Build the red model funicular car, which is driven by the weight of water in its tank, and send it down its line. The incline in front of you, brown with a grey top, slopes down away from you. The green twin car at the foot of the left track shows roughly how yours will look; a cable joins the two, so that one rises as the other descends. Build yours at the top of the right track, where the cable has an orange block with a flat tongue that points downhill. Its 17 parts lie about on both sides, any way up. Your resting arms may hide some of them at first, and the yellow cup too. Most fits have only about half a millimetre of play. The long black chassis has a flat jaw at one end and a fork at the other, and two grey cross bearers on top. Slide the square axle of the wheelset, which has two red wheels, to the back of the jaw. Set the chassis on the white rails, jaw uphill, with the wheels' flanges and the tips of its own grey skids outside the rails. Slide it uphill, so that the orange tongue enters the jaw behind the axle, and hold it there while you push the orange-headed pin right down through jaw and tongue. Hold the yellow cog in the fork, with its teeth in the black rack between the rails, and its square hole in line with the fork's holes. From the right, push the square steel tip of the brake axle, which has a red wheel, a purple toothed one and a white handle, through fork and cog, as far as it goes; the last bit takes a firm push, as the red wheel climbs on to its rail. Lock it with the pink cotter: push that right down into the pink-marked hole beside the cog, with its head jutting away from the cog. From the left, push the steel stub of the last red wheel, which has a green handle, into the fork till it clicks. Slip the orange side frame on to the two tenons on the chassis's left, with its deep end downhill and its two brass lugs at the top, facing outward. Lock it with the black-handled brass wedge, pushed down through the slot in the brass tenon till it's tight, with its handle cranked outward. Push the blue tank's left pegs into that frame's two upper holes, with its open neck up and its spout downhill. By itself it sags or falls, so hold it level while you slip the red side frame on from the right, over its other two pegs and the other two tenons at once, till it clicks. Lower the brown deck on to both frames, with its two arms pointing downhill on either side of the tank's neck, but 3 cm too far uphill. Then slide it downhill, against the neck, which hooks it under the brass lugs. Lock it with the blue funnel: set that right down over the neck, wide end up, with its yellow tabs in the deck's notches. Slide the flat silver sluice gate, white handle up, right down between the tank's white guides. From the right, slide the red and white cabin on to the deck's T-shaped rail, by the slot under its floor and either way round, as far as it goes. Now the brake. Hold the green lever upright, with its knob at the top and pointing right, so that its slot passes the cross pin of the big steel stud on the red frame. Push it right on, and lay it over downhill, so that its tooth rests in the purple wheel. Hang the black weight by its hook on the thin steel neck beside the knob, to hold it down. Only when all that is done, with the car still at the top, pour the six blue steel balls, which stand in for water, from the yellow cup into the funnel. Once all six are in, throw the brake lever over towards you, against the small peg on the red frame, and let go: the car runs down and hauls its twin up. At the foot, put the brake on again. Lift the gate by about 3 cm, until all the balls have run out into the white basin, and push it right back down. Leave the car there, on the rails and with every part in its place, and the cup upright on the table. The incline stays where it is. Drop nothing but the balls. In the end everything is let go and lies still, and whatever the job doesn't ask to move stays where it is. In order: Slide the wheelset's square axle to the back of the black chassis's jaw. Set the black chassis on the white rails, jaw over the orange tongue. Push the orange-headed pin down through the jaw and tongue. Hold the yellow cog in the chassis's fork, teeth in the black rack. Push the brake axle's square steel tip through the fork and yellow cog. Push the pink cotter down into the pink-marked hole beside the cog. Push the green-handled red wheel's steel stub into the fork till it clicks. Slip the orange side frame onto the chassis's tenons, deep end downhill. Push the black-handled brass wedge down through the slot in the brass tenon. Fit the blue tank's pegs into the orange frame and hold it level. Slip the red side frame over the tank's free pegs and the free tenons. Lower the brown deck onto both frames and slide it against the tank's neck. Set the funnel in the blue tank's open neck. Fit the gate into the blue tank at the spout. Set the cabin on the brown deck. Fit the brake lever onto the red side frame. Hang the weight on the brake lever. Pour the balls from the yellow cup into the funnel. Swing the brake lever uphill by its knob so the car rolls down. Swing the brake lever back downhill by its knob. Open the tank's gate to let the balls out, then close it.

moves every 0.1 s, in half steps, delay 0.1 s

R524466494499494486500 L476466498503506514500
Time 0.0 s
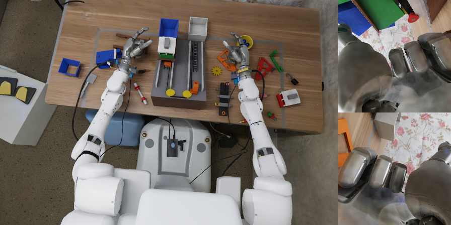C578 R568731381418496557452449428095e593703235 L477726383596488526483548586095e420701250

R549430487497486472500 L449430497505510528500
R559418482501484466500 L433420494507512535500
R546432478501484468500 L441436488509512535500
R531466469497484468500 L454468478507514535500
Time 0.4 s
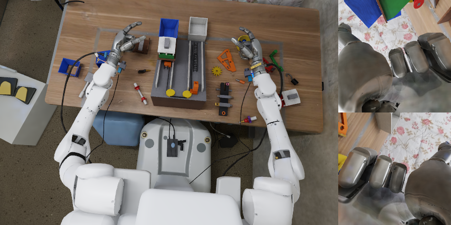C578 R576720379414512550450457425095e605697232 L469715382598505520480542589095e408694249

R529478467497484466500 L458484476505514536500
R525484466497482466500 L458490476506514538500
R525484466497482466500 L458490476506512538500
R527484465499484466500 L458490476505512536500
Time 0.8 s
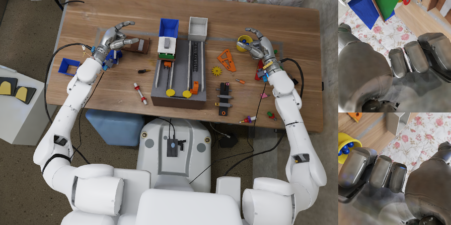C578 R582716372414533539451467420095e616687228 L461711378595528511480533592095e397684247

R527484465499484466500 L460490476505514536500
R525484466497484466500 L458490476505514536500
R525482466497484466500 L458488478507512535500
R525482466497484466500 L460488476507512535500
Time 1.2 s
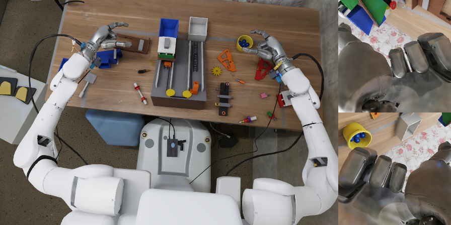C578 R587713365421554529453477415095e623676225 L453709373586550504481525595095e390673246

R527484465497484466500 L461490474505514536500
R525484466499484466500 L459490474505514536500
R525484466499482466500 L460488476505514536500e485466485
R525486466497482466500e511470487 L462490475505514536500e488476483
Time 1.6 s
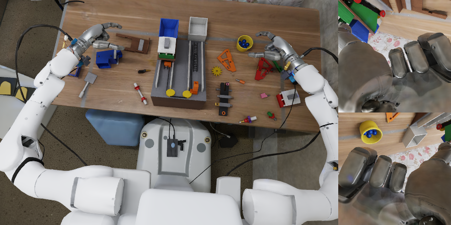C578 R593710357435574518460487409095e629664222 L444707368569573499486515598095e384661244

R527484467497484466500e507478485 L462486477505512532500
R525478468499486470500 L460488476505512534500
R525478468499484468500 L459490474505514536500e490472483
R525484466497482466500e505478487 L461494472505514536500e494492480
